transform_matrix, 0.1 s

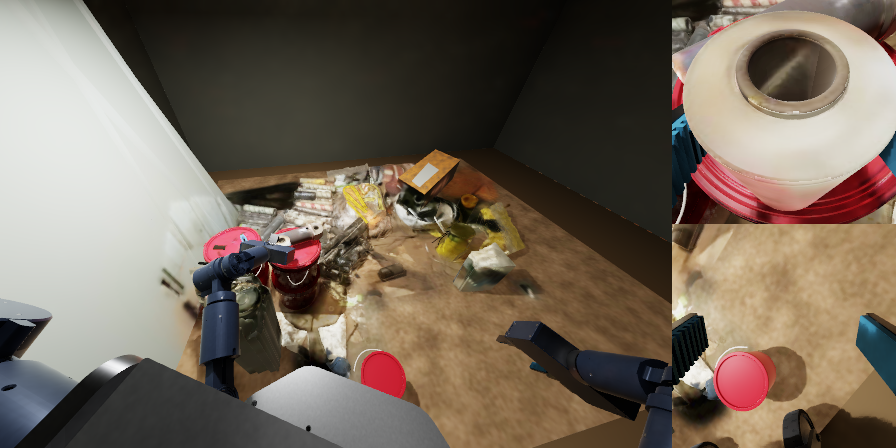R 449 -332 132, 43 5 -90, -40 -89 -24, 74. L 623 393 78, 79 10 -61, 9 -99 -5, 61. Base. Head 18 42. Camera 146 26 695, 71 23 -66, 31 -95 1
right matrix: 0.810 -0.397 0.431 0.449 -0.460 -0.886 0.048 -0.332 0.363 -0.237 -0.901 0.132; gripper: 0.074
left matrix: 0.609 0.092 0.788 0.623 0.020 -0.995 0.101 0.393 0.793 -0.046 -0.608 0.078; gripper: 0.061
base: 0.000 0.000 0.000
head: 0.313 0.732

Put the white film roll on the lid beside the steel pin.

right matrix: 0.810 -0.398 0.430 0.449 -0.461 -0.886 0.048 -0.332 0.362 -0.237 -0.902 0.132
left matrix: 0.610 0.091 0.788 0.623 0.015 -0.995 0.103 0.393 0.793 -0.051 -0.608 0.078; gripper: 0.084
head: 0.311 0.730
